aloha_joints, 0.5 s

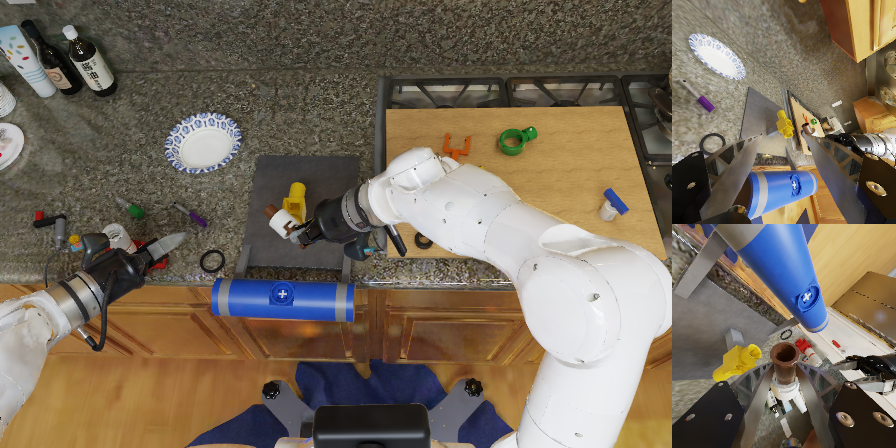R joints 58 -84 -64 -96 -20 -25 -33, 437 124 190, 11 71 -69, -68 57 47, 24. L joints 80 48 -40 -108 -145 19 -57, 420 335 222, 72 -61 -35, -16 -63 76, 58. Camera -12 0 1031, 49 6 -87, 0 -100 -7
[1.393, 0.845, -0.691, -1.891, -2.525, 0.332, -0.988, 0.68, 1.004, -1.468, -1.113, -1.674, -0.346, -0.435, -0.576, 0.28]

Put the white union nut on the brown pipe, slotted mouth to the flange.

[1.365, 0.951, -0.639, -1.885, -2.491, 0.244, -0.900, 0.69, 1.067, -1.478, -1.094, -1.830, -0.044, -0.385, -0.392, 0.00]
